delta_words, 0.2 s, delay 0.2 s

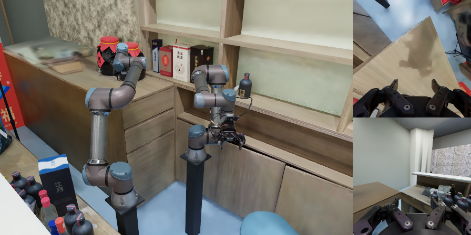R 264 728 1092, -6 21 -98, -100 0 6, 86. L -401 666 1953, -13 87 47, -98 -2 -22, 88. Camera 1119, 0 46 89, 100 0 0

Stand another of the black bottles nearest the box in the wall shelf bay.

R left 155 down 53 near 77 cw 24 close 1
